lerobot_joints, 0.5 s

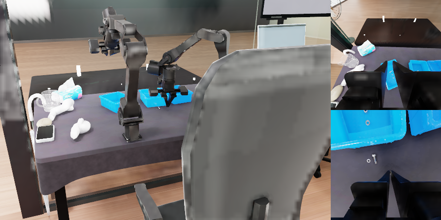R joints 44 100 63 -48 5 56, 235 -21 30, 11 -1 -99, -21 -98 -2, 1. L joints 0 69 73 -43 0 1, 354 230 279, 77 0 -64, -1 -100 -1, 12. Camera -1027 516 521, 86 -36 -35, -38 -92 0
{"right_j1.pos": 44.1, "right_j2.pos": 100.0, "right_j3.pos": 62.7, "right_j4.pos": -48.2, "right_j5.pos": 5.0, "right_j6.pos": 56.5, "right_grip.pos": 2, "left_j1.pos": -0.1, "left_j2.pos": 69.4, "left_j3.pos": 72.9, "left_j4.pos": -43.0, "left_j5.pos": 0.2, "left_j6.pos": 0.6, "left_grip.pos": 14}

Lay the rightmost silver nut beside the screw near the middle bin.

{"right_j1.pos": 43.4, "right_j2.pos": 104.3, "right_j3.pos": 67.4, "right_j4.pos": -45.6, "right_j5.pos": 8.4, "right_j6.pos": 48.1, "right_grip.pos": 0, "left_j1.pos": -0.1, "left_j2.pos": 69.4, "left_j3.pos": 72.9, "left_j4.pos": -43.0, "left_j5.pos": 0.2, "left_j6.pos": 0.6, "left_grip.pos": 14}
